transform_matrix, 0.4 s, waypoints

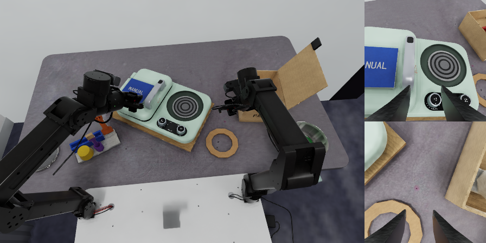R 305 -285 140, 34 6 -94, 20 -98 1, 30. L 300 79 281, 60 -53 -60, -53 -83 20, 35. Camera -146 -44 865, 50 -3 -87, -9 -100 -1
right matrix: 0.918 0.200 0.343 0.305 0.192 -0.980 0.059 -0.285 0.348 0.012 -0.938 0.140; gripper: 0.030
left matrix: 0.605 -0.525 0.598 0.300 -0.195 -0.826 -0.528 0.079 0.772 0.203 -0.602 0.281; gripper: 0.035

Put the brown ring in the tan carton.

right matrix: 0.910 0.297 0.291 0.248 0.284 -0.955 0.087 -0.244 0.304 0.004 -0.953 0.112; gripper: 0.031
left matrix: 0.605 -0.524 0.600 0.300 -0.193 -0.827 -0.528 0.079 0.773 0.203 -0.602 0.281
